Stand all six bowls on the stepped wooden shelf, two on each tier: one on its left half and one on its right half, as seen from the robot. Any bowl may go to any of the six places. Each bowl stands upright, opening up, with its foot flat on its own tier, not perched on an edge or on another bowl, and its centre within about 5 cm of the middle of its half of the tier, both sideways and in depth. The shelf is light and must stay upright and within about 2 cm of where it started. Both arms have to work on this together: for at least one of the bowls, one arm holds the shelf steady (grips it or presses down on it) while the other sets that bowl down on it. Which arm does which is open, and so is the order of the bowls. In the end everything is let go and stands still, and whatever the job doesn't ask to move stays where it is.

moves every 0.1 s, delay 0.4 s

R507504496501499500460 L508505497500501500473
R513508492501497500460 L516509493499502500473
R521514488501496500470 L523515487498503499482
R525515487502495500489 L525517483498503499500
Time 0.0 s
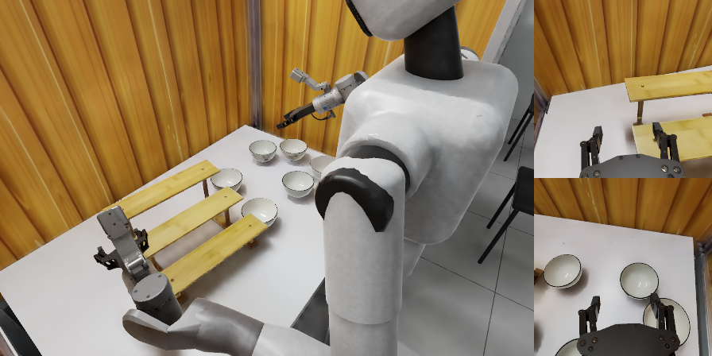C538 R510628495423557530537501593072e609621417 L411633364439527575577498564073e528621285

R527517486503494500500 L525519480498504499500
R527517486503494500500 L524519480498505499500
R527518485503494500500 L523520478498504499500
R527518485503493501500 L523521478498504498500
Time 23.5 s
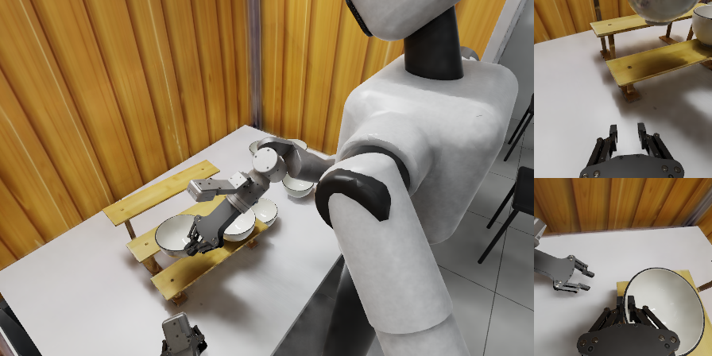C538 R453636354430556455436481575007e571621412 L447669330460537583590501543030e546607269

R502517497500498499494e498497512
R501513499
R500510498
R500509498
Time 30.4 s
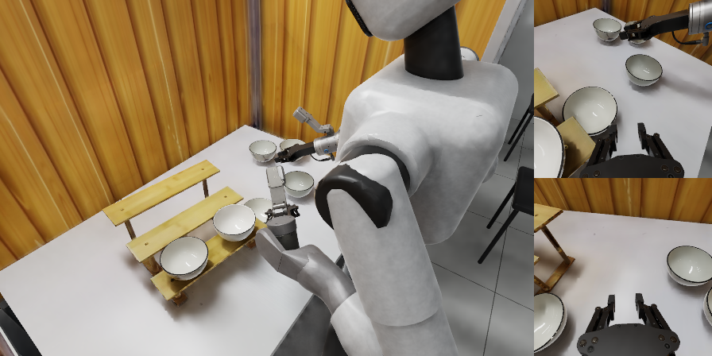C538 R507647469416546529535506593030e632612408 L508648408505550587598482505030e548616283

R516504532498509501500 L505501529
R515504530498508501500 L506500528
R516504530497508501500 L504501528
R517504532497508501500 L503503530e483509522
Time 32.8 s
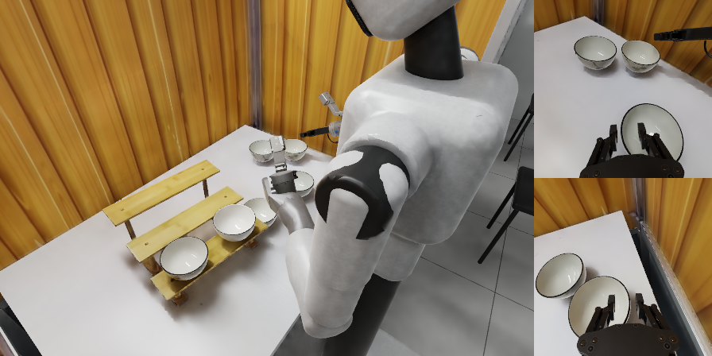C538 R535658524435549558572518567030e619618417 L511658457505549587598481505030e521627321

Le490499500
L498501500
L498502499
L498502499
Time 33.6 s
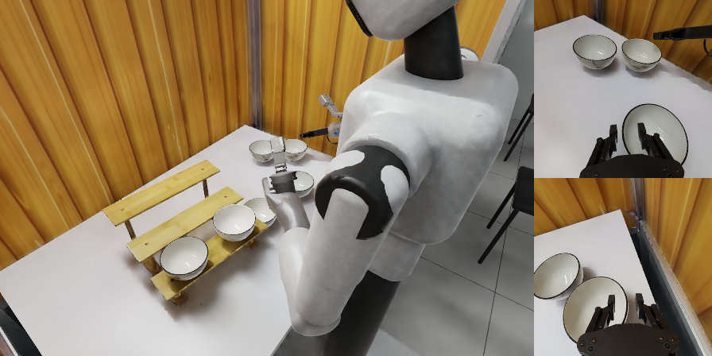C538 R535660525435549558572518567030e619618418 L511659458506549587598481504030e517627321

hold
R497507501 L501508503
R495515502 L501515505
R494521502 L502520507
R493523502 L503522508e490498508
R493519502 L503518507e488498507
R494514501 L501514504
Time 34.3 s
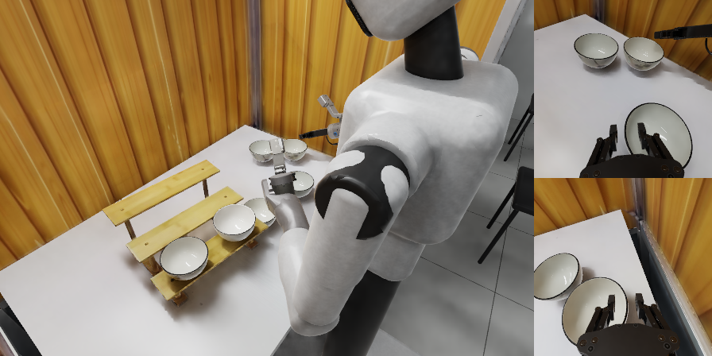C538 R534662526435549558572518567030e617618419 L510663458505549587598482505030e516627322

R497507501500500500470 L501507503500501501470
R499503500500500500470 L502502502500501500470
R500500499500500500482 L501499501501500500482
R500500499500501500493 L501500500500500500494
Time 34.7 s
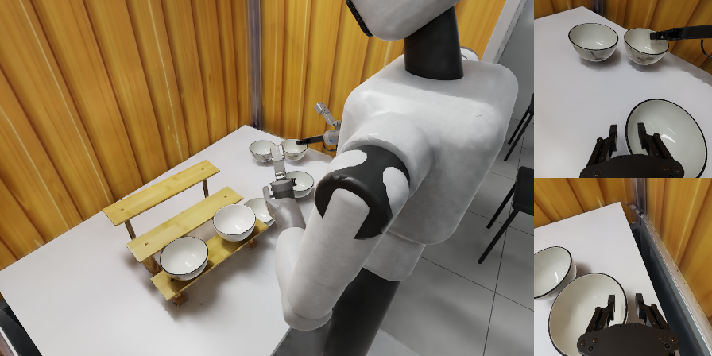C538 R532669527435549558572518567030e615619420 L511670461505549587598482505030e514626324

R500500499500501500493 L502500500500500500494
R500501499499500500493 L502500500500500500494
R500494499 L501493499
R500486499 L500486499
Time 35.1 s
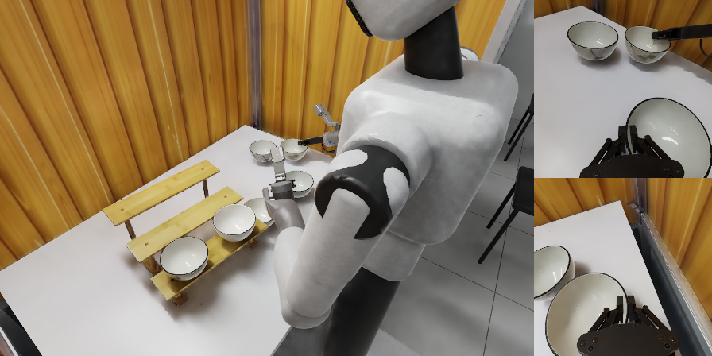C538 R531670527435549558573518567007e614619421 L511670462505549587598482504007e513626325

R499468498 L496468499e488499496
R499455496 L493454498e485498496
R499451495 L492449500
R499455495 L493453500
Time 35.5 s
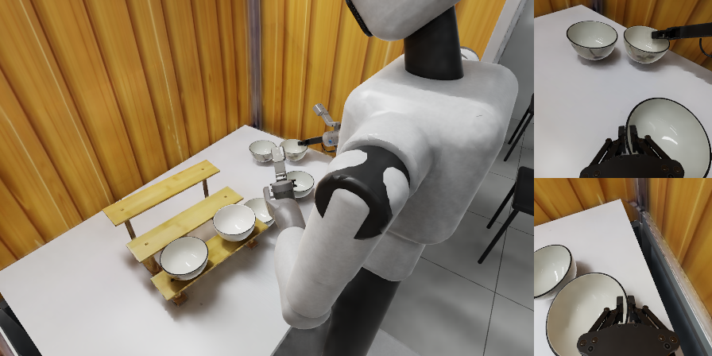C538 R531668526435550557572518567007e615619420 L511669461505550586598482504007e512626324

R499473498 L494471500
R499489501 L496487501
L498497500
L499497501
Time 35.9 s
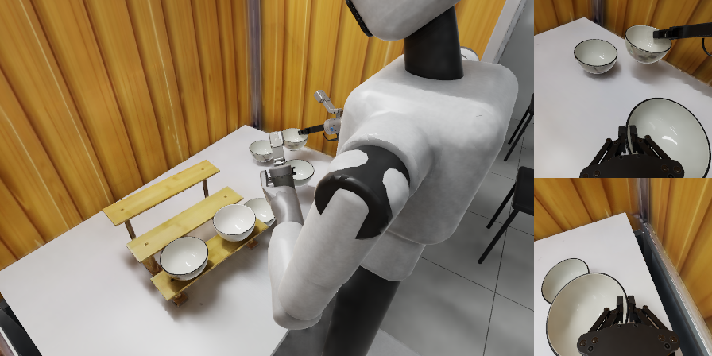C538 R531654524435550557572518566007e617619418 L510654460506550586598482504007e510626323

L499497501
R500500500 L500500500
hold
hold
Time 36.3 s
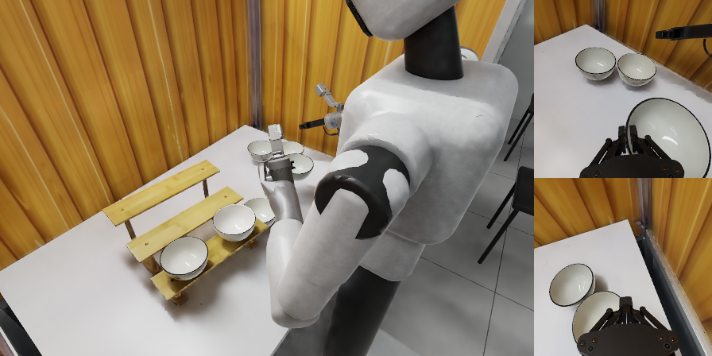C538 R530649524435549557572518567000e617618418 L509650460505550587598482504007e509625323

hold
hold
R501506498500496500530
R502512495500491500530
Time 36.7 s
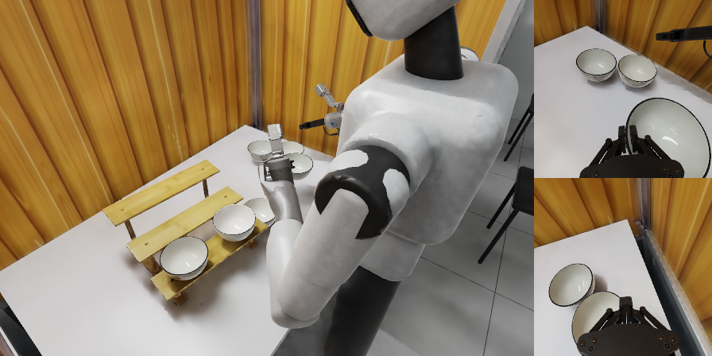C538 R530649524435549558572518566000e618618418 L508650460505549587598482504007e509625323

R503518495500490499523
R502518497500491499506
R501515497500493499500
R502511498500495499500
R500509499
R499509500
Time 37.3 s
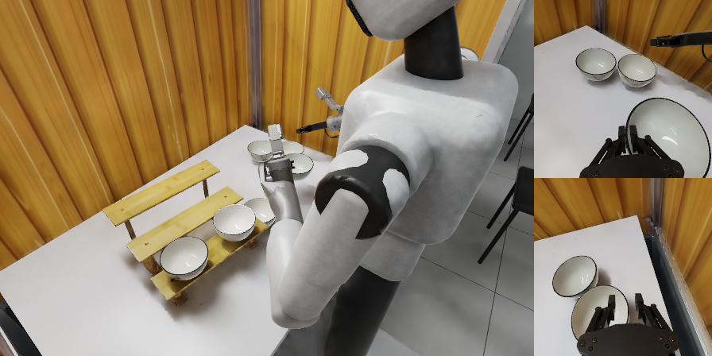C538 R530654522427549549563519575029e621616421 L508650460505549587598482504007e509626323

R497507500
R497507500
R498507500
R498505499
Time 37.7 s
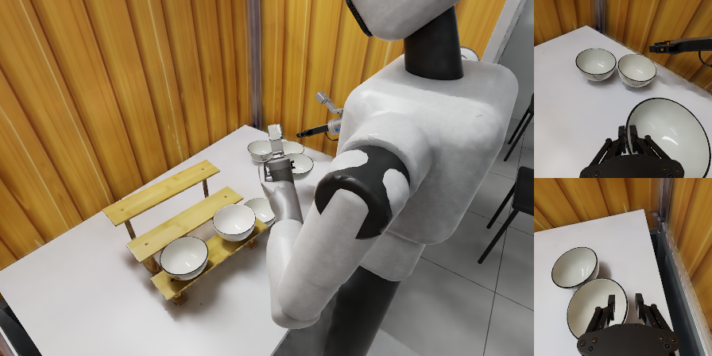C538 R531657522426549546560518578030e622615424 L508650460505549587598482504007e509626323

R499503499
hold
hold
hold
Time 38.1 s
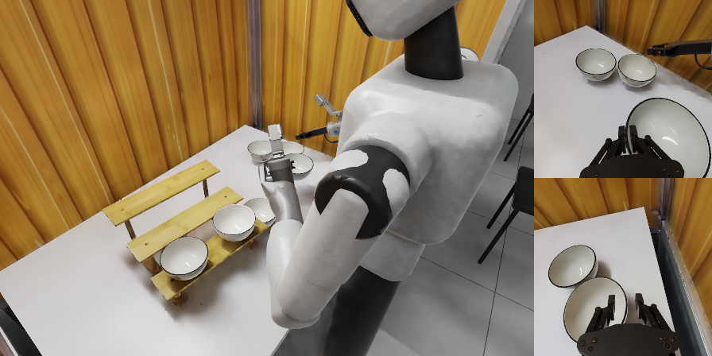C538 R530659522426549546560518578030e621615424 L508650460505549587598482504007e509626323

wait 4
R497507501
R494514502
R492520501
R491521502
R493518501
R495513501
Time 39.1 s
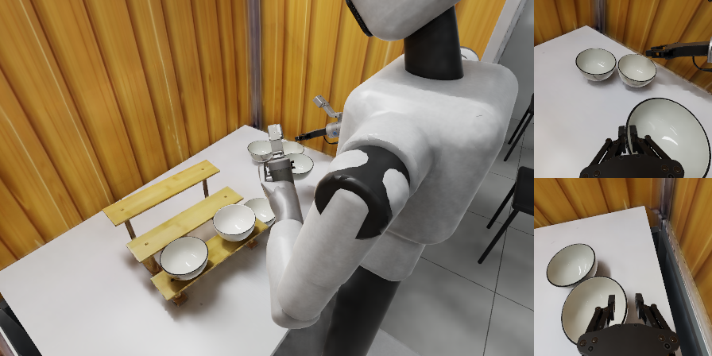C538 R529662522426549546560518578030e620616425 L508650460505549587598482504007e509626323

R497507501500500500470
R499502501500500500470
R500499500500500500482
R500500500500500500493
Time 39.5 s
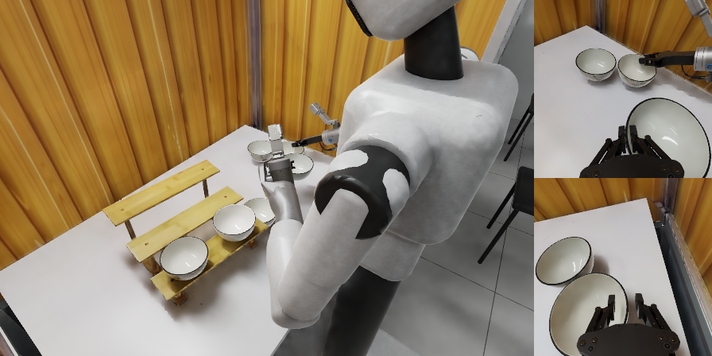C538 R526670523426549545560518578030e616617426 L508650460505549587598482504007e509626323

R500500500500500500493
R500500500500500500493
R507499495
R514498490
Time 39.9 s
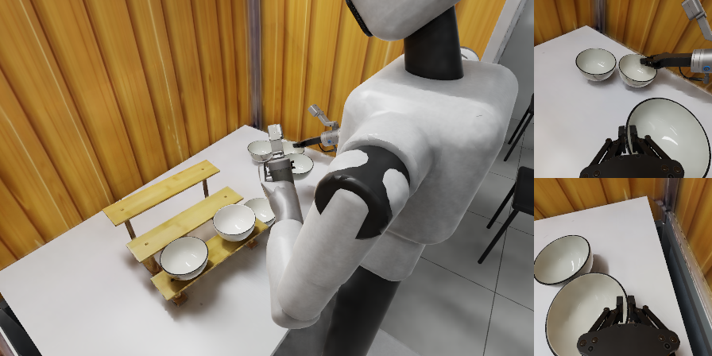C538 R526670523426549545560518578008e616617426 L508650460505549587598482504007e509626323

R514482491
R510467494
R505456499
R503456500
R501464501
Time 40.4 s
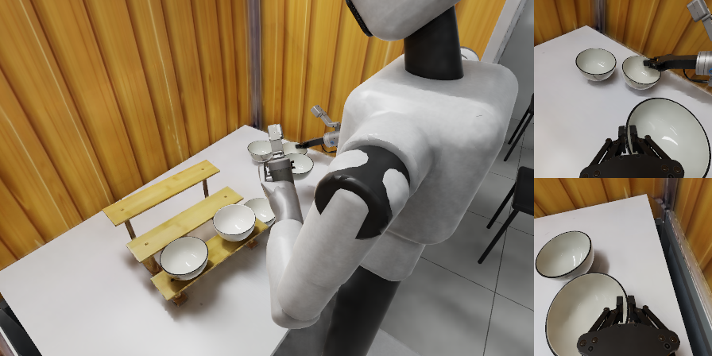C538 R529669519426550545560519578008e619616424 L508650460505549587598482504007e509626323

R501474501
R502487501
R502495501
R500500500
